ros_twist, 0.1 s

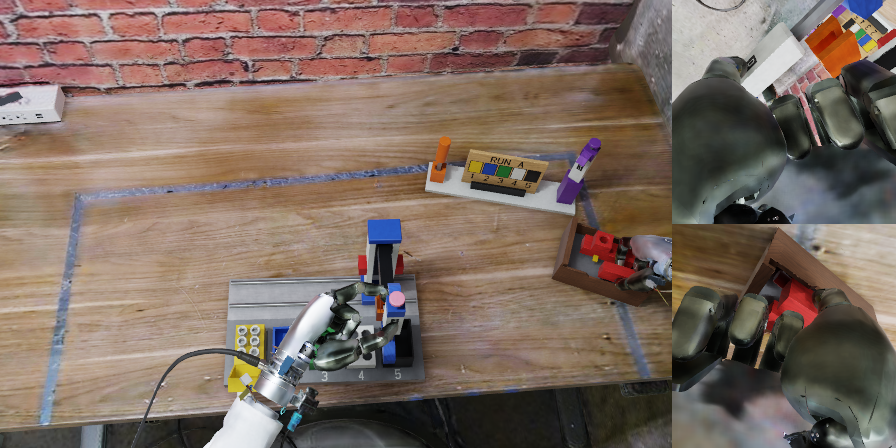R 495 -521 63, 7 24 -97, -90 43 4, 17, tips 2 -147 243, 2 -173 245, 12 -136 156, 36 -137 149, 50 -146 133. L 364 -75 281, -2 -100 -1, 100 -2 -2, 22, tips -39 155 227, -39 189 225, -16 150 130, 6 152 125, 21 164 111. Camera 27 31 1134, 50 -4 -87, -8 -100 0

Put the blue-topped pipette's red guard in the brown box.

right_twist: {linear: {x: 0.008, y: -0.001, z: 0.000}, angular: {x: 0.00, y: 0.00, z: 0.00}}
right_gripper: {position: 0.034}
right_thumb: {thumb_x: 0.000, thumb_y: 0.000, thumb_z: 0.000}
right_index: {index_x: 0.000, index_y: 0.000, index_z: 0.000}
right_middle: {middle_x: 0.000, middle_y: 0.000, middle_z: 0.000}
right_ring: {ring_x: 0.000, ring_y: 0.000, ring_z: 0.000}
right_little: {little_x: 0.000, little_y: 0.000, little_z: 0.000}
left_twist: {linear: {x: 0.000, y: 0.000, z: 0.000}, angular: {x: 0.00, y: 0.00, z: 0.00}}
left_gripper: {position: 0.007}
left_thumb: {thumb_x: 0.000, thumb_y: 0.000, thumb_z: 0.000}
left_index: {index_x: 0.000, index_y: 0.000, index_z: 0.000}
left_middle: {middle_x: 0.000, middle_y: 0.000, middle_z: 0.000}
left_ring: {ring_x: 0.000, ring_y: 0.000, ring_z: 0.000}
left_little: {little_x: 0.000, little_y: 0.000, little_z: 0.000}
